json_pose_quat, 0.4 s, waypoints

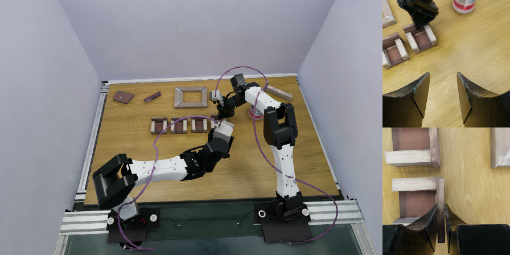R 472 -93 47, 4 71 -70, 100 -6 0, 9. L 261 -75 180, 83 -46 -32, -49 -87 -1, 38. Camera -171 49 970, 53 0 -85, -4 -100 -2
{"right": {"position": [0.472, -0.093, 0.047], "rotation": [0.263, -0.670, -0.635, -0.281], "gripper": 0.009}, "left": {"position": [0.261, -0.075, 0.180], "rotation": [0.143, 0.786, -0.209, 0.564], "gripper": 0.038}}

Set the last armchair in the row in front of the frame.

{"right": {"position": [0.464, -0.095, 0.038], "rotation": [0.273, -0.669, -0.636, -0.271], "gripper": 0.003}, "left": {"position": [0.261, -0.074, 0.179], "rotation": [0.142, 0.787, -0.209, 0.563]}}
